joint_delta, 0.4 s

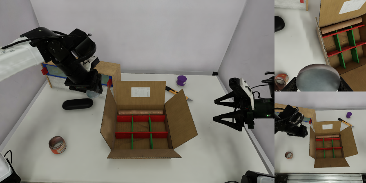R joints -11 56 57 -72 -63 -67, 188 -279 273, 31 85 -42, -94 35 2, 78. L joints -41 96 103 -74 1 -29, 283 148 258, 30 -27 -92, -24 -95 20, 60. Camera -183 -18 678, 74 0 -67, 2 -100 2

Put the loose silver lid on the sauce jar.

R500500500500500500501 L550448390516497465459
